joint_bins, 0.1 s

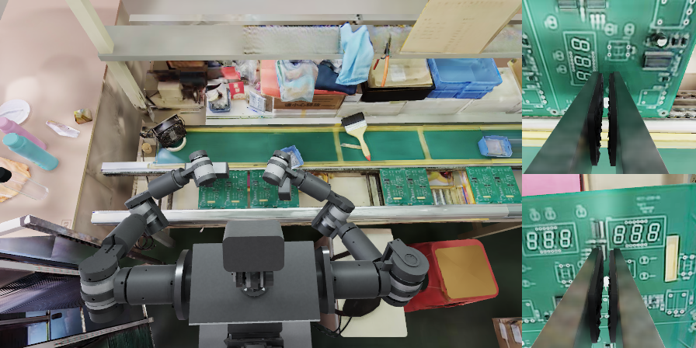R joints 150 -110 31 61 40 -116 -22, 377 -142 123, -2 -15 -99, -100 8 1, 3. L joints -130 -93 153 -92 -29 107 111, 425 169 133, 14 -1 -99, 0 100 -1, 3. Camera -28 -3 1302, 37 -3 -93, -2 -100 2

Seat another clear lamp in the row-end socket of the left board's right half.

128 128 127 128 129 128 129 2 128 128 129 129 129 128 128 0
